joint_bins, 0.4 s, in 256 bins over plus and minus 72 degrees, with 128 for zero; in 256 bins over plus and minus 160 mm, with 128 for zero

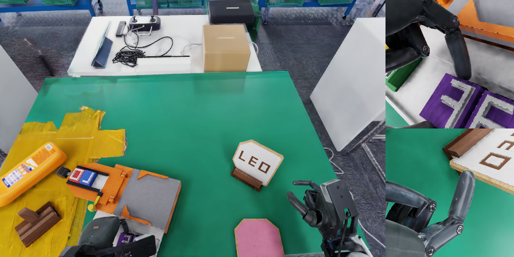R joints 8 -36 22 -98 -26 -24 -2, 370 -306 151, 55 78 -30, 74 -62 -27, 37, tips 80 128 64, 55 134 145, 33 95 74, 11 104 76, -11 113 68. L joints 12 3 -18 -107 -67 -33 19, 270 164 45, -3 -21 -98, -98 20 -1, 40, tips 51 -124 95, 3 -140 150, -10 -96 73, -31 -98 75, -50 -97 68. Camera 153 -23 734, 59 -2 -81, -2 -100 1

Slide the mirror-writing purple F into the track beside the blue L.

128 128 128 128 128 128 128 98 128 128 128 128 128 128 128 128 128 128 128 128 128 128 128 127 126 130 112 131 111 134 0 128 128 128 128 128 128 128 128 128 128 128 128 128 128 128
